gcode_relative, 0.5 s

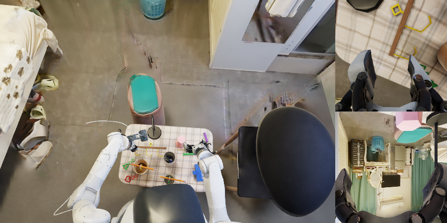R 469 -138 191, 66 29 -69, -41 91 0, 117. L 456 207 99, 27 -34 -90, -92 -38 -13, 53. Camera 77 6 1433, 42 2 -91, 7 -100 2

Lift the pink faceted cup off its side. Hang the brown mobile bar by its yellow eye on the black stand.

T1 G91 G1 X0.1 Y25.4 Z-45.6 A-0.1 B0.3 C0.2 S90.9
T2 G91 G1 X0.4 Y-15.1 Z-22.3 A10.1 B6.3 C-11.2 S33.2
